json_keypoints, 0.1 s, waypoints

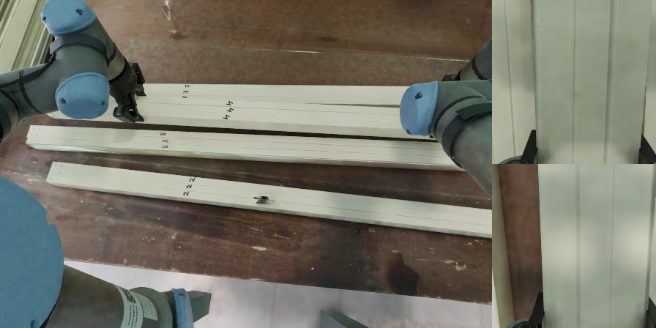R 537 -356 89, 0 -1 -100, -100 -3 0, 54. L 513 345 91, 0 0 -100, 100 4 0, 54. Camera 164 -21 783, 31 11 -94, 13 -99 -8
{"right": {"points": [537.5, -355.1, 208.5, 574.5, -354.5, 88.5, 500.5, -357.1, 88.5]}, "left": {"points": [514.0, 344.9, 210.9, 550.5, 346.0, 90.7, 476.3, 343.3, 91.1]}}

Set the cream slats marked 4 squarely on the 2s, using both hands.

{"right": {"points": [521.5, -356.6, 208.4, 538.0, -356.0, 88.3, 503.7, -358.2, 88.5]}, "left": {"points": [500.1, 344.4, 210.8, 517.0, 345.1, 90.9, 483.7, 342.7, 90.8]}}
